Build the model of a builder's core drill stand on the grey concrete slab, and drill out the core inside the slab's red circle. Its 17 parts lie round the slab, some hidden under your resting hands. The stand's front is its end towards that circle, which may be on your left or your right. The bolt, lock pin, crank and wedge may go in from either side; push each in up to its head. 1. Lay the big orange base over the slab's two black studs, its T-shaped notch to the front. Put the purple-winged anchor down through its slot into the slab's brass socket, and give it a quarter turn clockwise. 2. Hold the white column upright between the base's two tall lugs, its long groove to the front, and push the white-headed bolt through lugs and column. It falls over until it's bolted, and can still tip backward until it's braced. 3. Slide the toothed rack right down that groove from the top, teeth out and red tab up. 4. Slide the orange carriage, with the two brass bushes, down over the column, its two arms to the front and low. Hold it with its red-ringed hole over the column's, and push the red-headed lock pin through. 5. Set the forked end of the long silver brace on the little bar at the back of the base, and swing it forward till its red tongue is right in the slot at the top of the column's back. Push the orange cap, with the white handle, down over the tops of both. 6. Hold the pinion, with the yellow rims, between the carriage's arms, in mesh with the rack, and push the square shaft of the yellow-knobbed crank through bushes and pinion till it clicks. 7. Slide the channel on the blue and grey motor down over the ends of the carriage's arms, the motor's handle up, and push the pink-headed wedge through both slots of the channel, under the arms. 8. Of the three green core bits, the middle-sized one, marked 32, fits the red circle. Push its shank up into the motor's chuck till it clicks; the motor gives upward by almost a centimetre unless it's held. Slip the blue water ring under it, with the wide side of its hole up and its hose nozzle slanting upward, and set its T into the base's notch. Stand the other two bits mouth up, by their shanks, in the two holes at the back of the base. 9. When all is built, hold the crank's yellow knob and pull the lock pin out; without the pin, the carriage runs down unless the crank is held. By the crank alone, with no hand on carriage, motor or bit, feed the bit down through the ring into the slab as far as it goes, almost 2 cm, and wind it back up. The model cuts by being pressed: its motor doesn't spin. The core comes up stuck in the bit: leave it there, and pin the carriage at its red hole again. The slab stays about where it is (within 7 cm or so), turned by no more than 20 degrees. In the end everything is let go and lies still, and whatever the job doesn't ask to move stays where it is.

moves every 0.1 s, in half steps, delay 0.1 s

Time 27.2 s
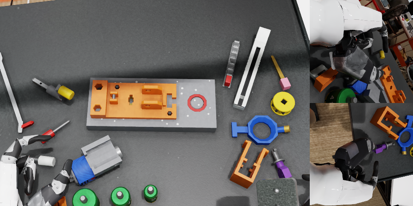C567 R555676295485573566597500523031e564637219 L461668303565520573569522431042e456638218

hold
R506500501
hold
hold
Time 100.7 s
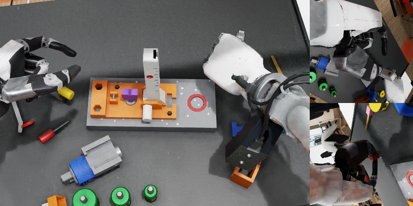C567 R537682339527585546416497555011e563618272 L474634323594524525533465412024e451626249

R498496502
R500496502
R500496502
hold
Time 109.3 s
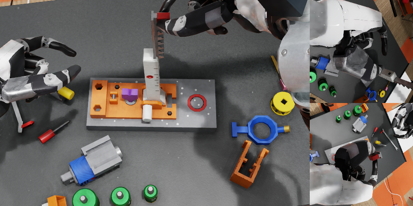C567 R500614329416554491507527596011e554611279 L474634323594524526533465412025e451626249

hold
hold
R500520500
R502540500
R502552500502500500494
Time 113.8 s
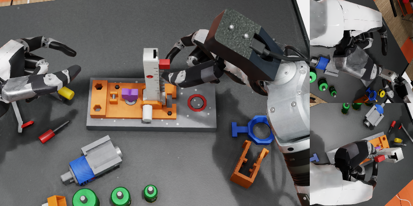C567 R502648328417554490508530595017e554628267 L474634323594524526533465412025e451626249

R492472513512498502500
R492472513512498502500
R492472513512498502500
R493476511512498502500
R495480507508500501500
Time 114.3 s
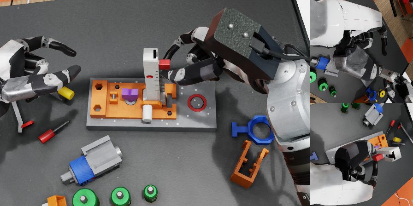C567 R501646328417554491507527596017e554628268 L474634323594524526533465412025e451626249

R497488506
R499494504
hold
hold
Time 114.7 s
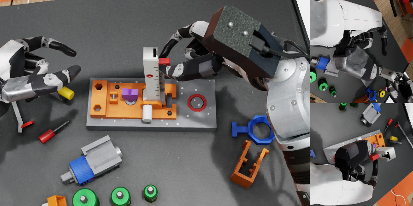C567 R501644329416554492507524597017e554627268 L474634323594524526533465412025e451627248

hold
R506498501 L489526495501502510500
R514494502 L475554489502502518500
R516494502 L473560489501504520500
R518490502 L473566487501504526500
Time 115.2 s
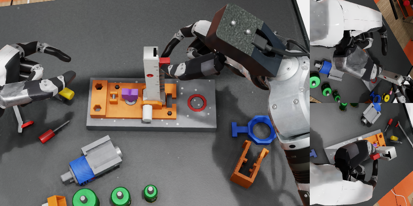C567 R502644329416554492507525597017e554627268 L471640322592530526535469412025e450627246

R518488502 L471570486502506533500
R514488502 L477560487502504529500
R514486502 L473560489502504531500
R516486500 L470566486502504534500
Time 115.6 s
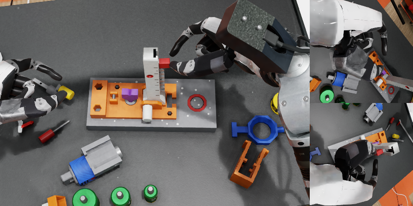C567 R505642330417555493508525597017e556626268 L465651320585546524538477410025e449629243

R514488500 L475556487501504526500
R514488500 L473558489500504528500
R514486500 L467564488502504533500
R514488502 L473554489500504528500
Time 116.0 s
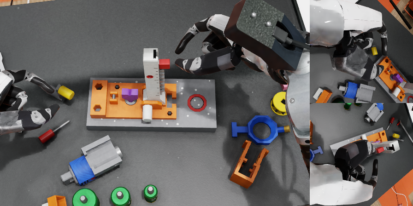C567 R508641330417555493508525597017e558625269 L459660318577560523539485409025e448629241

R525492493507488495500 L471556488498504528500
R536496484514478488500 L465564488500504532500
R534498486513480490500 L469556488498502528500
R527506479511476489510 L469560488498504530500
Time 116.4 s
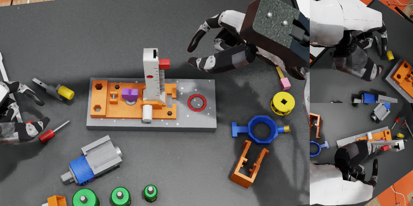C567 R513640329421560489501519598017e562624268 L454668317568570523539491409025e448629240

R527512475514472486510 L465566488498504532500
R527512481512476487507 L470558486496504528500
R523516477514474488510 L475562489496504528500
R526522471514470486510 L475570491496504530500
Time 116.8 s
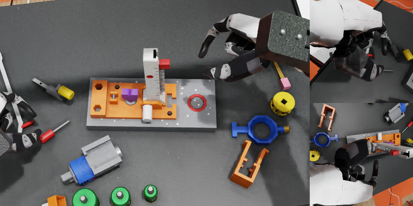C567 R517642325427566483488512599026e566623267 L448676316556580521539498408025e448629240

R523516477512476487507 L483558492495502524500
R523520477512474487511 L493534491497502512500
R528526473514472486510 L501512494
R537534466519466480513 L501508494
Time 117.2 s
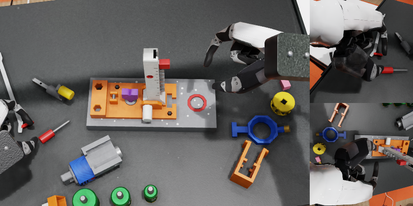C567 R522646321437574479473504596036e569622266 L446682316548585520538501408025e449629240

R535536464519462480510 L501508494
R535538466519462480507 L501508494
R537540466519462480500 L501508496
R537544466521464480500 L501506496
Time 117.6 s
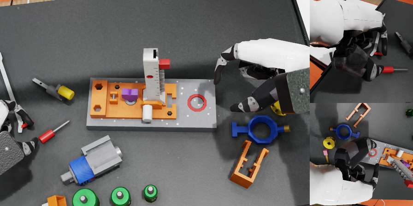C567 R528653314454585476450497586043e572621265 L446683315548586519538500407025e449630240

R539548467521464480500 L500504498
R537552464519464480500
R539554465519464478500
R537556466519464478500
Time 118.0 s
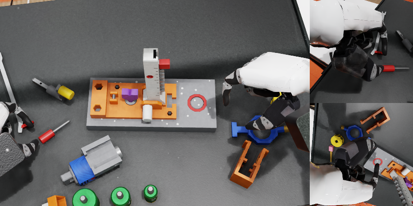C567 R534661309468592478434495575043e574620264 L446683315548586519538500407025e449630240

R539556467519464480500
R527542475512476487500
R525538477509480489500
R520534482509484489500
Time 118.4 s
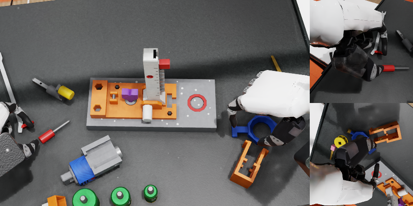C567 R539669305480597483421494561043e574619264 L446683315548586519538499407025e449630240

R525536481508484487500
R520526486505490493500
R516524488503492494500
R515522490
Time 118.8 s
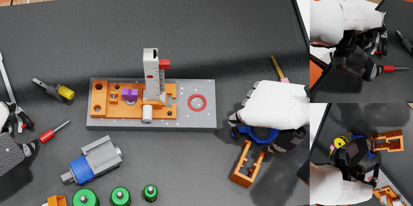C567 R542674303487598487415496553043e575619264 L446683315548586519538500407025e449630240

R513522492501498496500
R511518491500498498500
R511518493500498498500
R511520491500498498500
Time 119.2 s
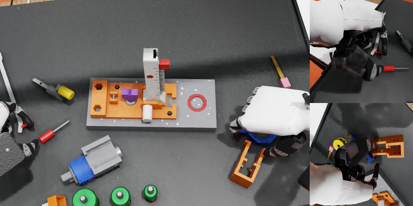C567 R543678302490599488414497550043e575619264 L446683315548586519538500407025e449630240

R511520491500498498500
R507512493
R507508493
R505504495
